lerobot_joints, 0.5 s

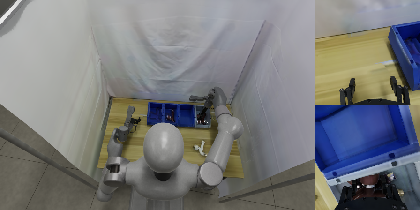R joints 91 27 -130 -34 52 17 78, 536 -288 50, -13 21 -97, 93 -32 -20, 46. L joints 7 20 4 -126 -29 61 10, 458 218 89, 80 -12 -58, -15 -99 0, 70. Camera -190 33 1282, 55 1 -84, 7 -100 3
{"right_j1.pos": 90.7, "right_j2.pos": 27.0, "right_j3.pos": -129.7, "right_j4.pos": -33.6, "right_j5.pos": 52.3, "right_j6.pos": 17.0, "right_j7.pos": 77.6, "right_grip.pos": 65, "left_j1.pos": 7.1, "left_j2.pos": 20.3, "left_j3.pos": 3.7, "left_j4.pos": -125.7, "left_j5.pos": -28.7, "left_j6.pos": 60.6, "left_j7.pos": 10.3, "left_grip.pos": 100}

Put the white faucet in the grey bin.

{"right_j1.pos": 104.8, "right_j2.pos": 31.2, "right_j3.pos": -138.4, "right_j4.pos": -45.5, "right_j5.pos": 55.5, "right_j6.pos": 10.7, "right_j7.pos": 78.8, "right_grip.pos": 74, "left_j1.pos": 7.1, "left_j2.pos": 20.3, "left_j3.pos": 3.7, "left_j4.pos": -125.7, "left_j5.pos": -28.7, "left_j6.pos": 60.6, "left_j7.pos": 10.3, "left_grip.pos": 100}
